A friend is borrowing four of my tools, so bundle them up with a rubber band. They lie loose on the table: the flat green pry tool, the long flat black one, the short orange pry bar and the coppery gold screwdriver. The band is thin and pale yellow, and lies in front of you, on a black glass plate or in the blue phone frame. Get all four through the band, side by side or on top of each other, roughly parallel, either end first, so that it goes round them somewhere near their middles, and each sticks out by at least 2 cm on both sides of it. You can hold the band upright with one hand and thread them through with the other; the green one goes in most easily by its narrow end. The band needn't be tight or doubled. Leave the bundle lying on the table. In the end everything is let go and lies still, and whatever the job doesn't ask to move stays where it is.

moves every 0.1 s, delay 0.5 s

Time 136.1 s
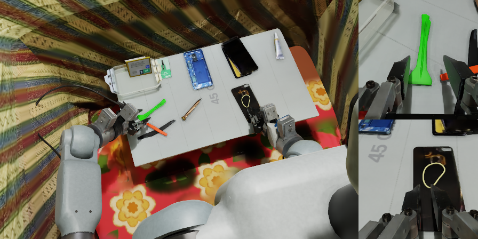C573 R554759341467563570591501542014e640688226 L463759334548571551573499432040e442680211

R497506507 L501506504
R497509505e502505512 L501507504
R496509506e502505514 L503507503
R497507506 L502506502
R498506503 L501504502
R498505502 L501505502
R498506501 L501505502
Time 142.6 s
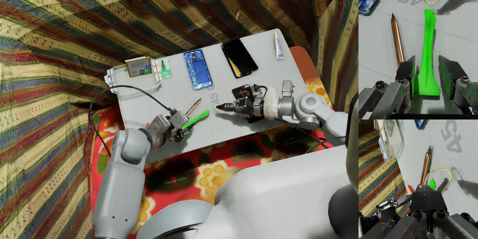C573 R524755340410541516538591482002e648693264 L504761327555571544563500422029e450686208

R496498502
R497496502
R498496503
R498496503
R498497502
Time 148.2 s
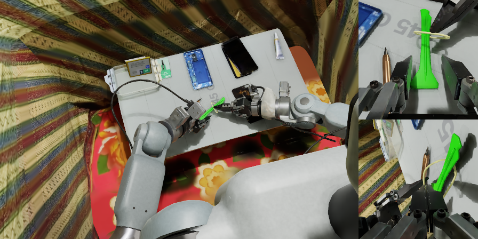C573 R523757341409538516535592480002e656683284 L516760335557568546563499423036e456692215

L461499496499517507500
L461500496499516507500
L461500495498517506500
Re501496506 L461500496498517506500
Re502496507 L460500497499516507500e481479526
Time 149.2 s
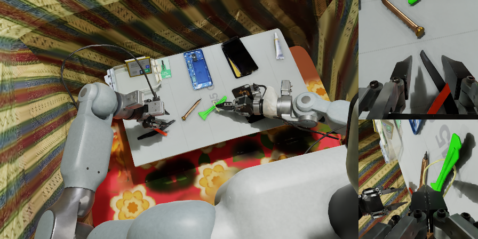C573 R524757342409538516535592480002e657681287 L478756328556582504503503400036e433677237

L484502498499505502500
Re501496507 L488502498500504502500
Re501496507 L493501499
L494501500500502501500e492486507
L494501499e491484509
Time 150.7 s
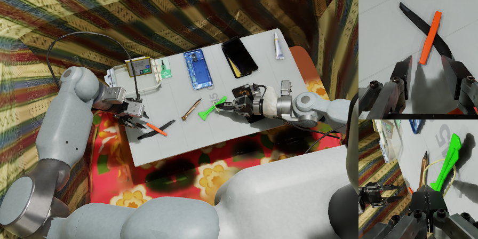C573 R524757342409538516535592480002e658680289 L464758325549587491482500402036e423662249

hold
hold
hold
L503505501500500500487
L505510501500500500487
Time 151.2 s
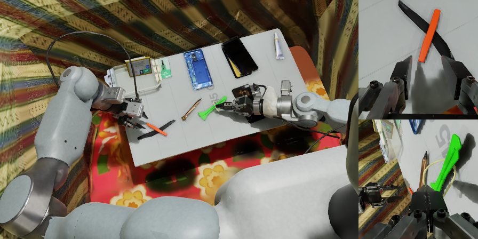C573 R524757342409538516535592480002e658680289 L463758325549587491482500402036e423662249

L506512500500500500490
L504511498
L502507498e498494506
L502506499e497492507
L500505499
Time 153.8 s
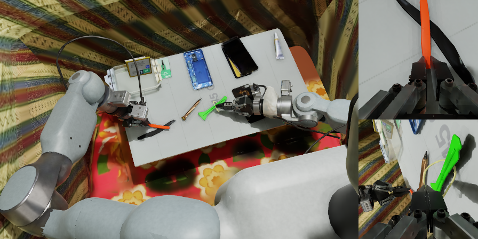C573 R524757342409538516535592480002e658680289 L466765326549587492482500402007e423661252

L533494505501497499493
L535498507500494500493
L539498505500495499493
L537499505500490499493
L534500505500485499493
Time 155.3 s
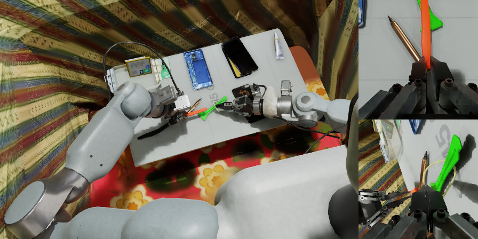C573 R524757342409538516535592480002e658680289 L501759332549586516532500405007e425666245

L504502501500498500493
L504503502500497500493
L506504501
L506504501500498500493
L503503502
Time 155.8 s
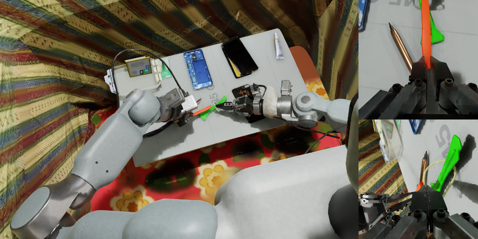C573 R524757342409538516535592480002e658680289 L505760334547585522542500409007e427669243

L502502500
hold
hold
hold
Le508511491
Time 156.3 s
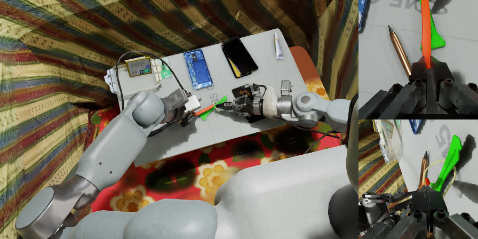C573 R524757342409538516535592480002e658680289 L507762334546585524546500411007e428672242

Le516521484
Le520525481
Le523525481
L498500500e527527480
L497501499e531529479
L496502498e534529479
L495502498e536529480
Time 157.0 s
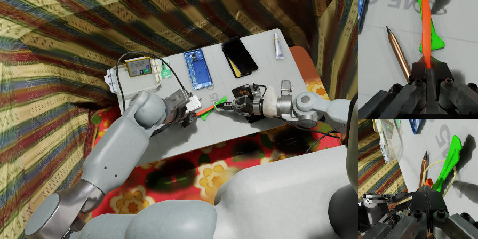C573 R524757342409538516535592480002e658680289 L508762334546585524545501411007e433677239

L494502497e539528481
L494502497e541527483
L495503497e542526485
L495503497e544524487
L495503496e546523489
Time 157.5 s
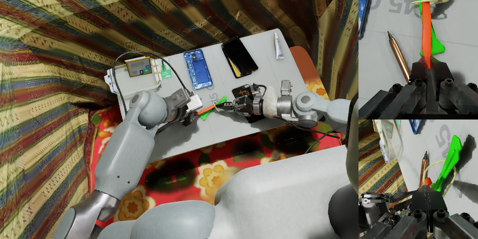C573 R524757342409538516535592480002e658680289 L509761335547585524545501411007e445688233

L495503496e547521491
L496503495e548519493
L497504495e549518495
L497503495e550516497
L497503496e550514500
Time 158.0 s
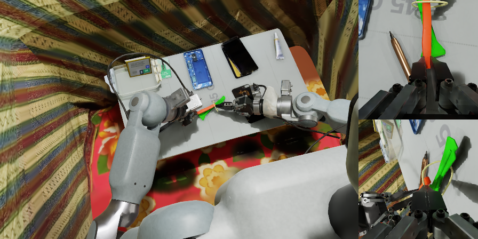C573 R524757342409538516535592480001e658680289 L508761336547585525545502411007e461698229

L497503496e548512501
L498503495
L498503495
L498503496
L500502498
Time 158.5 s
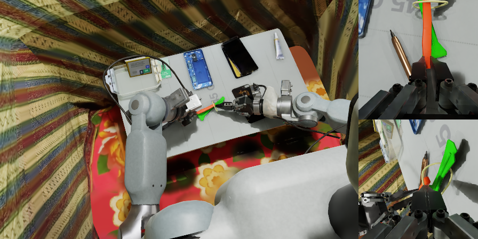C573 R524757342409538516535592480001e658680289 L508761336546585525545502411007e475703228

L500501498
hold
hold
hold
hold
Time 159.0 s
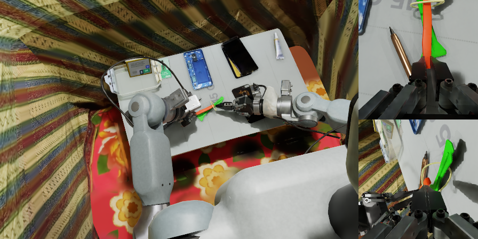C573 R524757342409538516535592480001e658680289 L508762335546585525546501411007e483705228

hold
hold
L503501502500497500493
L506502503499494501493
L512501504499492501493e493498494
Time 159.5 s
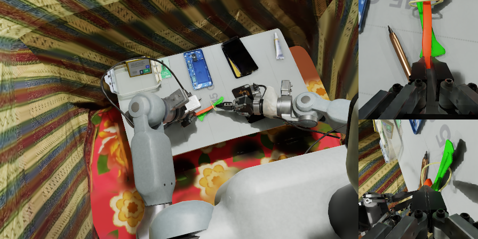C573 R524757342409538516535592480001e658680289 L507762335546585524546501411007e484705228

L515500505500492501493e489497492
L514501503500495501493
L515500504500497500493
L511499505e489498502
L509499504500498500493e483497502
L504500503
L506500503
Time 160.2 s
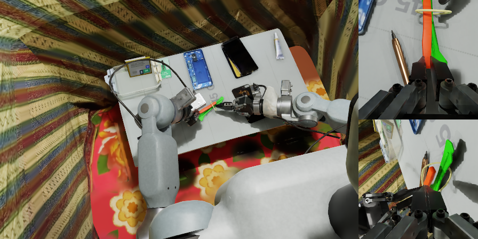C573 R524757342409538516535592480001e658680289 L513763337541586529557500418007e483705226

L505501505
L505502505e492499504
L505503504e490498504
L501502502
hold
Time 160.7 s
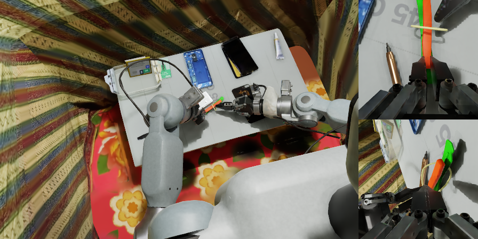C573 R524757342409538516535592480001e658680289 L516763338540586530559500419007e481705227

hold
hold
hold
hold
L500500500500500500527
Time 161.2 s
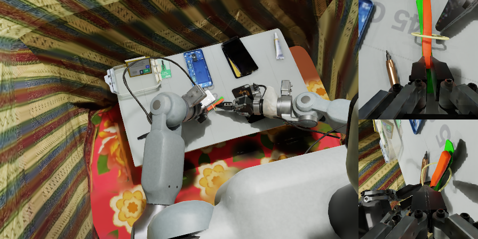C573 R524757342409538516535592480001e658680289 L518763340540586530559500419007e480704228

L500500500500500500527
L500500500500500500523
L500500500500500500507
hold
hold
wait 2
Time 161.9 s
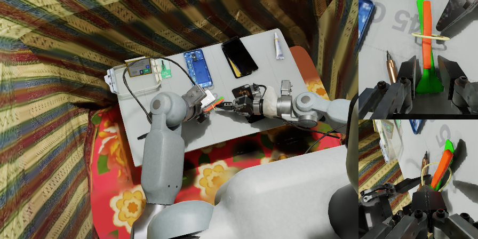C573 R524757342409538516535592480001e658680289 L518763340540586530559500419032e479704228

L494494496
L488487491
L477486488501501499500
L470489486
L468494487501500500500
L470496488501501499500e478490486
L468499487501502498500e475488486
L461501487
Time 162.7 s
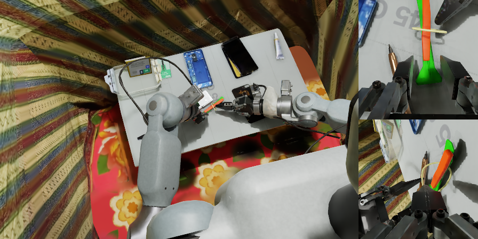C573 R524757342409538516535592480001e658680289 L512759336542586530558500418033e474702225

L463502486500501499500
L464501486501502498500
L463502486e471482487
L463502486500501499500e467478487
L463502485500502499500
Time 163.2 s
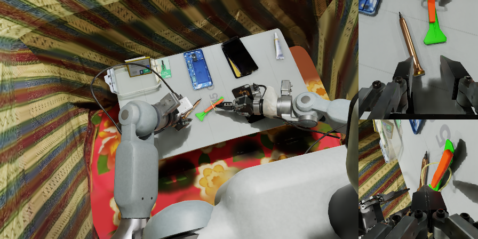C573 R524757342409538516535592480001e658680289 L497758331544584531556501417033e465698219

L465502486500501498500
L477502490e482485493
L481503492500500500500e480483494
L483504491
L481505491500501500500
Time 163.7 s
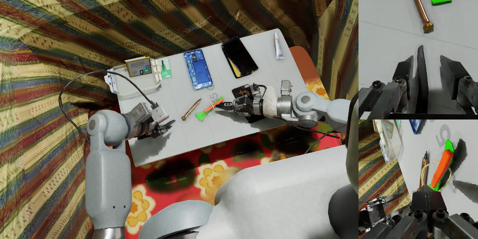C573 R524757342409538516535592480001e658680289 L480757324548582531553501415033e454691213

L484503493
L487503494e485486498
L491502495500501499500e483485498
L492504494
L494504495
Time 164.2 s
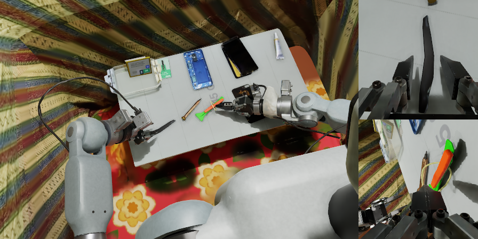C573 R524757342409538516535592480001e658680289 L469758320550581531552501414033e446684210

L494502497
L494502497e491491499
L494503497e490490499
L495504495
L499503497
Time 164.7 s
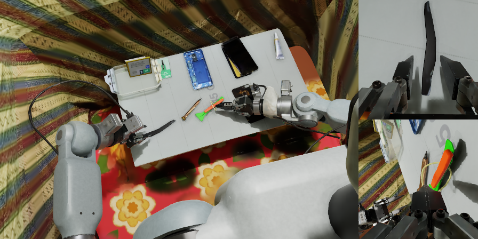C573 R524757342409538516535592480001e658680289 L465759319551581530551501414033e442680210

hold
hold
hold
hold
L504505500
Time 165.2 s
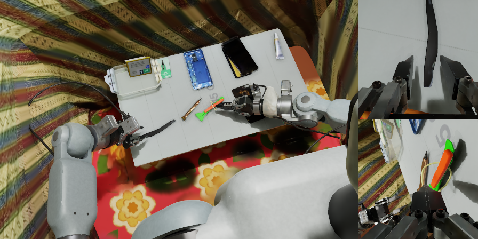C573 R524757342409538516535592480001e658680289 L463760318550581531551501414033e440678210

L506509500
L507510500
L505508502
L503505502
L502504501
L501505501e497498502
L502506501e497499503
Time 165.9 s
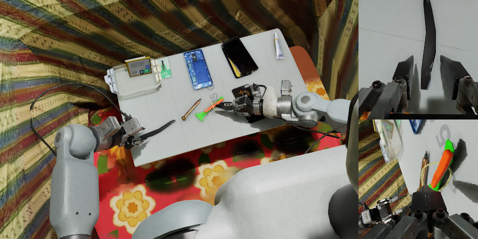C573 R524757342409538516535592480001e658680289 L465763318551581530551500414033e440679210

L502506501
L502505502
L501503501
hold
hold
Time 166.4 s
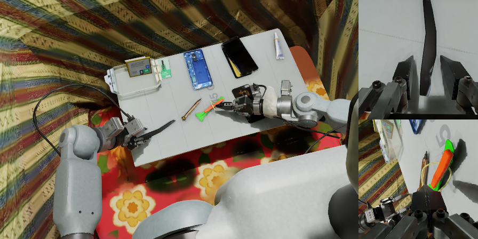C573 R524757342409538516535592480001e658680289 L466765318551581530551500414033e441679211

hold
L500501501500500500467
L500501501500500500467
L500501500500500500477
L500500500500500500490
L500500500500500500490
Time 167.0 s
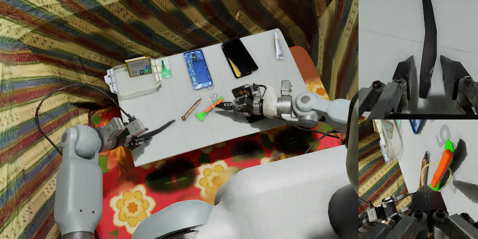C573 R524757342409538516535592480001e658680289 L466766318551581530551500414033e441679211

L500500500500500500490
L502490500
L505481501
L518479504
L530483506501500499490
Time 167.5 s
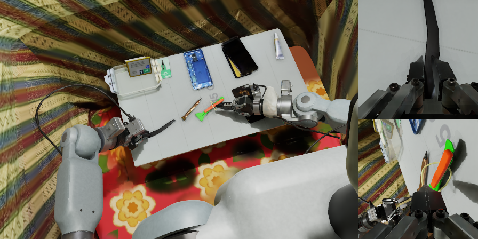C573 R524757342409538516535592480001e658680289 L466766319551581530551500414010e441680211

L532488505
L533494505
L535497506501500499490
L539497507
L524498505
L520499505
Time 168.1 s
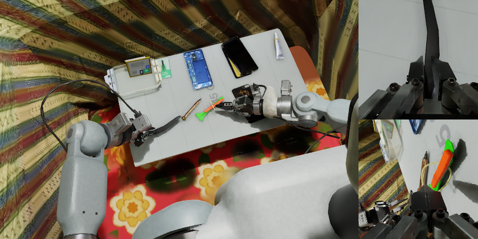C573 R524757342409538516535592480001e658680289 L475759320551580531552500414010e442680210

L519501505
L523500504
L517500504501500499490
L513500503
L511500502
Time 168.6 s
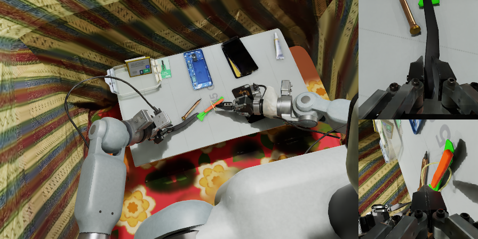C573 R524757342409538516535592480001e658680289 L489759323551580531552500415010e446684211

L509500501
L507501502
L506502502
L506502502
L505503501e507505500
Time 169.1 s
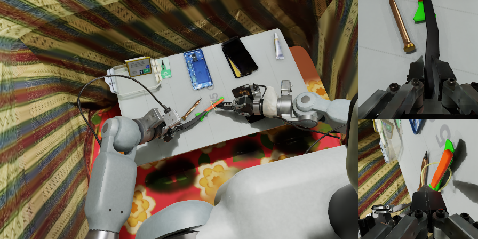C573 R524757342409538516535592480001e658680289 L496760324552579532552500415010e449687212

L505502501e507505500
L503500501
hold
hold
hold
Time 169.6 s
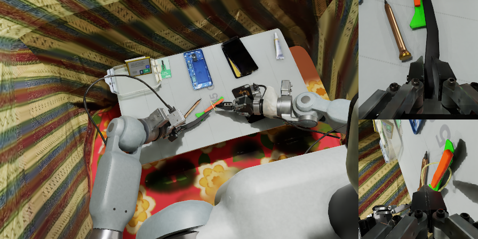C573 R524757342409538516535592480001e658680289 L499761325552579532552501415010e450688213

L500499502500496500490
L501499504500493500490
L505498505500493499490
L506498507500493499490
L514498512501495499490
L522499515502499498490
L526499518502501497490
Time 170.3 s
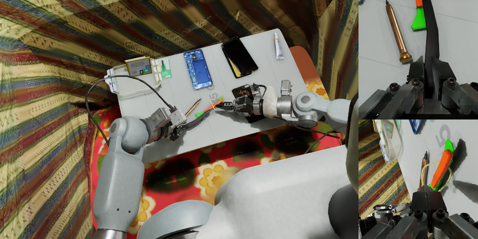C573 R524757342409538516535592480001e658680289 L499762326550579535556500417010e453690213

L522500517e517513513
L515500511e515510508
L514499509501500498490
L511500509
L511500508
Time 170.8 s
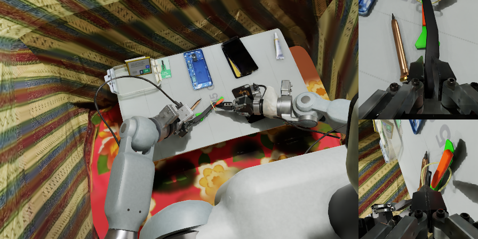C573 R524757342409538516535592480001e658680289 L507761332550577539561500421010e459694214

L509499507
L507499506
L505499504e509504501
L504501503e510504500
L505502504
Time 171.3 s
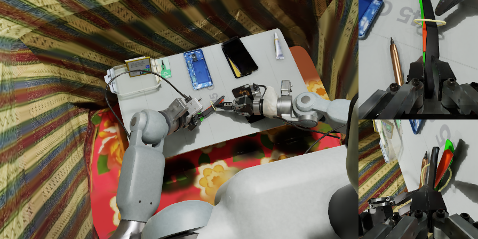C573 R524757342409538516535592480001e658680289 L514761337551576539561500421010e464698218

L504504503
L505503504
L503502503
L502500501
Le505501498
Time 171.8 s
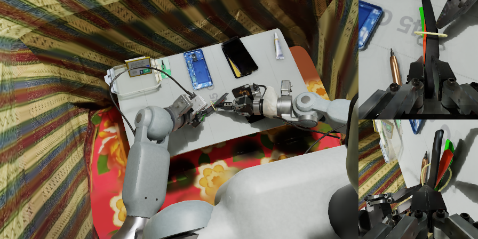C573 R524757342409538516535592480001e658680289 L516762339551576540561500421010e467699220

Le505501498
hold
hold
hold
hold
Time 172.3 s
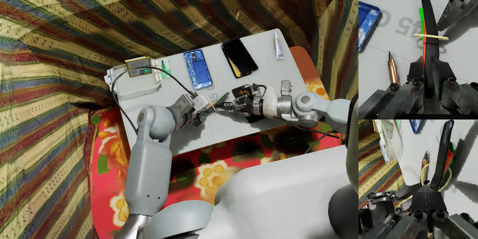C573 R524757342409538516535592480001e658680289 L517762340551576539561500421010e468700221

hold
L500500500501500499516
L500500500501500500516
L500501500500499500514
hold
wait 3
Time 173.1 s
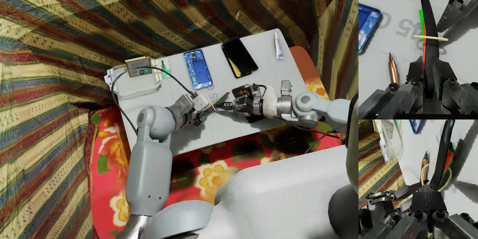C573 R524757342409538516535592480001e658680289 L517762340551576540561500421021e469700221

L497491498
L494481496
L480480494501494499500
L472486494502489498500
L476494493501490499500e515498475
L481498495501492499500e518500481
L484499497502492498500
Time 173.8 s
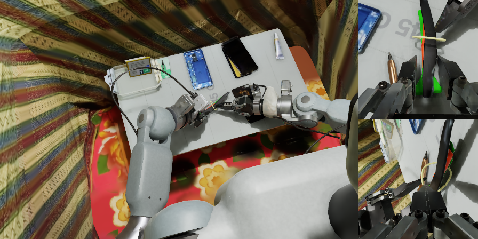C573 R524757342409538516535592480001e658680289 L516758339551575541563500422025e471700217

L482502496501492499500
L486501497501494499500
L489500498501495499500
L492503499501497500500
L495504499500498500500
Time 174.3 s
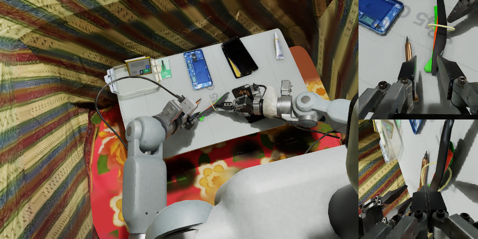C573 R524757342409538516535592480001e658680289 L506756336546573550573500432025e474699210

L495505499
L495505499500498499500
L495505499
L496505499
L497503500
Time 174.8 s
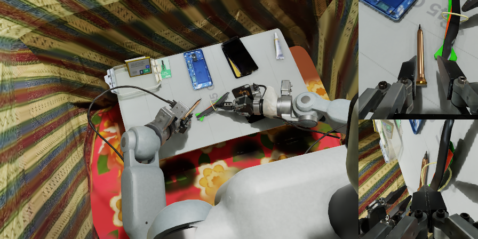C573 R524757342409538516535592480001e658680289 L501757335543572554578500437025e477698205

hold
hold
hold
L502504504
L504508507
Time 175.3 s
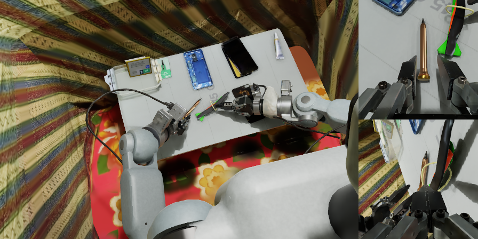C573 R524757342409538516535592480001e658680289 L500759335543572555579500439025e478698205

L506509507
L504508505
L503505503
L502505502
L502505502
L502506502
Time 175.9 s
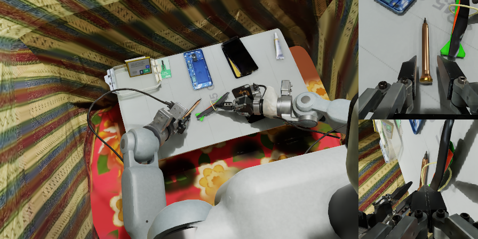C573 R524757342409538516535592480001e658680289 L501761337543572555579500439025e478699206

L503506502e495500502
L502506502e494499502
L501504500
L501502500
hold
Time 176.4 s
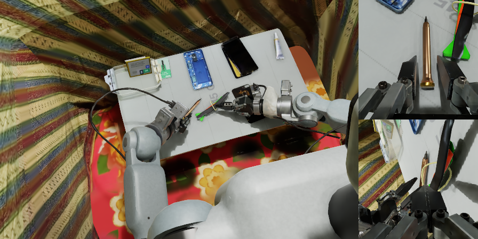C573 R524757342409538516535592480001e658680289 L501764338543571555579500439025e479699208

hold
hold
hold
hold
hold
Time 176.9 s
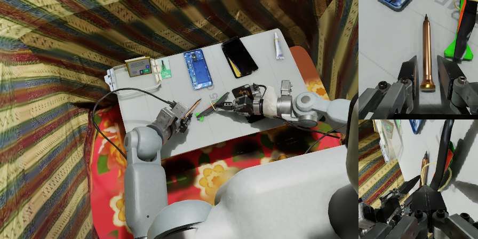C573 R524757342409538516535592480001e658680289 L502765339543572555579500439025e478699208

hold
L500500500500500500474
L500500500500500500474
L500500500500500500484
L500500500500500500491
L500500500500500500491
L500500500500500500491
L500491499
L501481499500501500491
L503479490501508500491
